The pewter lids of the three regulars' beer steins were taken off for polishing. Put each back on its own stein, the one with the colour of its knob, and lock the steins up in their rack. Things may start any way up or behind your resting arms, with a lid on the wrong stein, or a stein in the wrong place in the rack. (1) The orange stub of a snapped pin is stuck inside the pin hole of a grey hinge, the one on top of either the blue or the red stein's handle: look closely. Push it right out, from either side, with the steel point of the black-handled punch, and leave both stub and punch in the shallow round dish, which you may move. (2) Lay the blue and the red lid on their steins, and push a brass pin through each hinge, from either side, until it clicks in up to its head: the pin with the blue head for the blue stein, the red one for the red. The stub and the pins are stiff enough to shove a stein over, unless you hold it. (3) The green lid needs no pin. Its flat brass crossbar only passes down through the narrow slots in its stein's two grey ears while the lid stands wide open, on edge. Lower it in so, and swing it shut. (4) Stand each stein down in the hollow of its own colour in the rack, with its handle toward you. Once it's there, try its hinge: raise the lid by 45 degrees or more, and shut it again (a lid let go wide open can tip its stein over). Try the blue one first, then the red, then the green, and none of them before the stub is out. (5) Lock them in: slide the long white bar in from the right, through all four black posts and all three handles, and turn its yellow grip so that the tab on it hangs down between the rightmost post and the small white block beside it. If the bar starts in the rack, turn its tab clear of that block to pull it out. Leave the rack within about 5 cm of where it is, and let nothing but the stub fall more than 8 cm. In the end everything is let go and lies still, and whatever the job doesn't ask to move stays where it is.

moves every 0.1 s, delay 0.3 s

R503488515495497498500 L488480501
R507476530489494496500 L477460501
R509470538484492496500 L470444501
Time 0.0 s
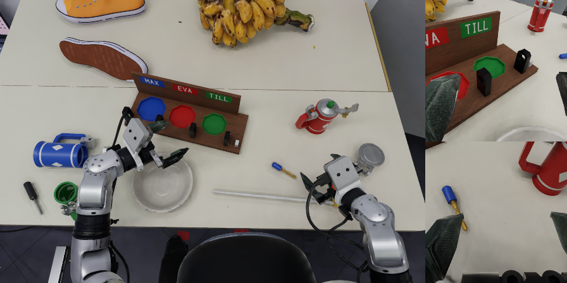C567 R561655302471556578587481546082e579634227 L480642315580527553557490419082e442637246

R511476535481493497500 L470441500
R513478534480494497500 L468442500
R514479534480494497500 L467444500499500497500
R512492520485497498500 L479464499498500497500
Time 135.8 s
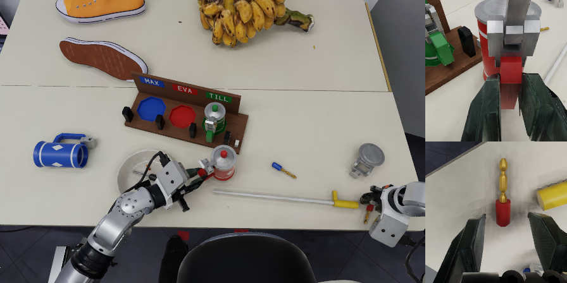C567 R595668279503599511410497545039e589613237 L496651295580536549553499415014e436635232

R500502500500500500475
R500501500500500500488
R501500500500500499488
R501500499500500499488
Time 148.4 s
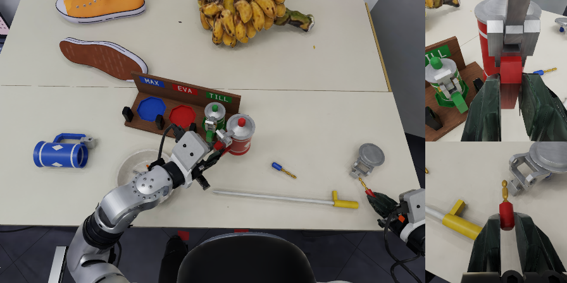C567 R589658285465556575593509536012e581625212 L507631306573533560563499423014e444634253

R468483515497493504490 L515523515498493501490
R462480517496491505490 L519525519500492500490
R471485511497493504490 L513519516501494501490
R471485511496493504490 L511522513501495502490
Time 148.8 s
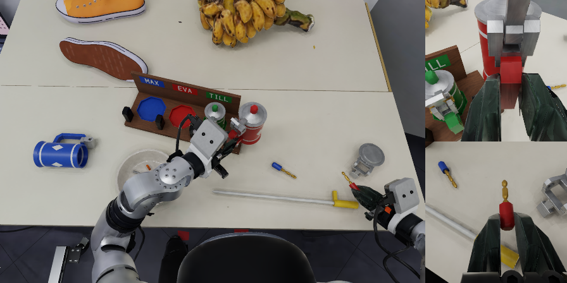C567 R580655288458557571590514542012e582624214 L513633310569536563568497427014e452636259

R469484513496493504490 L512526512501495501490
R463481516495491504490 L515531512501495500490
R472487510496493504490 L511523510501497500490
R471488510497492503490 L506511506
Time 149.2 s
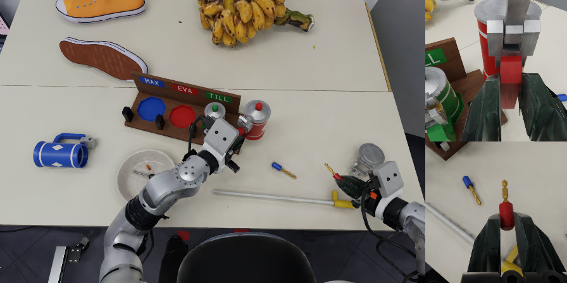C567 R569650293450559564585519549012e585622220 L517641316563536568574497433014e457639259

R468487512499491504490 L504501502
R463483516499489504490 L504498499
R473489510499492503490 L504498499
R474491511500492503490 L504497499
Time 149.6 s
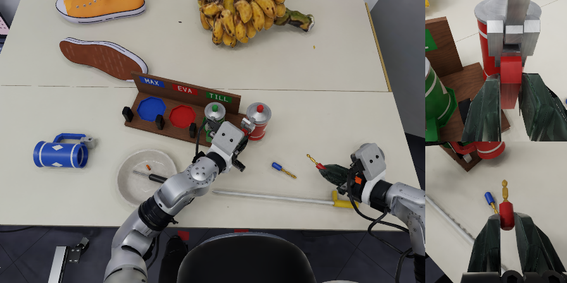C567 R559645297442559556579525556012e587621229 L520649319560537571577497436014e460641257

R473490513503491504490 L504497499
R471488515505490504490 L503498499
R476491512504492503490 L502498500
R484493509503495502490 L502498500
